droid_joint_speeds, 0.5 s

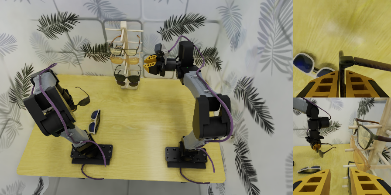R joints 7 85 60 5 -75 -21, 329 -26 297, 11 99 -9, 99 -11 1, 21. L joints 35 87 61 -69 3 -87, 193 354 99, -6 -9 -99, 85 52 -10, 5. Camera -195 -49 871, 52 2 -86, 4 -100 0

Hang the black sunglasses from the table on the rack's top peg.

[0.08, -0.62, -0.59, -0.03, 0.32, -0.16, 0.77, -0.35, -0.41, -0.17, -0.09, 0.11, 0.07, 1.00]
